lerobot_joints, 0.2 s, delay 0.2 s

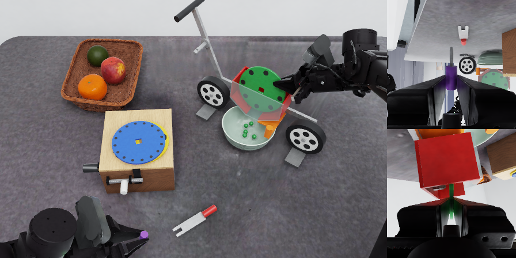R joints -5 107 84 -30 -50 -37, 463 -203 183, 41 75 -52, -81 56 16, 5. L joints -55 28 5 -4 6 4, 124 90 107, 39 -80 -46, 90 44 -1, 14. Camera -138 0 753, 63 -1 -78, 0 -100 1
{"right_j1.pos": -5.0, "right_j2.pos": 106.9, "right_j3.pos": 83.8, "right_j4.pos": -29.8, "right_j5.pos": -50.4, "right_j6.pos": -36.6, "right_grip.pos": 6, "left_j1.pos": -55.3, "left_j2.pos": 28.0, "left_j3.pos": 5.3, "left_j4.pos": -3.9, "left_j5.pos": 5.6, "left_j6.pos": 4.0, "left_grip.pos": 16}

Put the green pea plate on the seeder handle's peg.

{"right_j1.pos": -4.8, "right_j2.pos": 104.8, "right_j3.pos": 90.0, "right_j4.pos": -36.9, "right_j5.pos": -50.0, "right_j6.pos": -36.7, "right_grip.pos": 0, "left_j1.pos": -55.3, "left_j2.pos": 28.0, "left_j3.pos": 5.3, "left_j4.pos": -3.9, "left_j5.pos": 5.6, "left_j6.pos": 4.0, "left_grip.pos": 0}
